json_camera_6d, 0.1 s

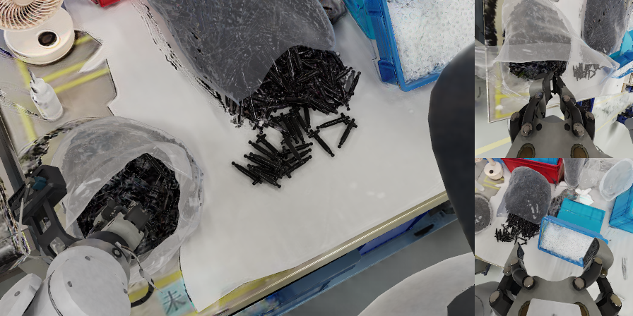R 314 -264 772, -56 -24 79, 70 -65 30, 121. L -136 71 761, 7 -31 95, 69 -67 -27, 6. Camera 843, 0 -43 -90
{"right": {"position": [0.314, -0.264, 0.772], "rotation": [-0.443, -0.725, -0.527, 0.700, -0.647, 0.302], "gripper": 0.121}, "left": {"position": [-0.136, 0.071, 0.761], "rotation": [-0.719, -0.675, -0.165, 0.691, -0.672, -0.267], "gripper": 0.006}}

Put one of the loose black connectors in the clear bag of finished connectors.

{"right": {"position": [0.314, -0.264, 0.772], "rotation": [-0.443, -0.725, -0.527, 0.700, -0.647, 0.302], "gripper": 0.121}, "left": {"position": [-0.138, 0.058, 0.789], "rotation": [-0.711, -0.665, -0.230, 0.699, -0.630, -0.338], "gripper": 0.000}}
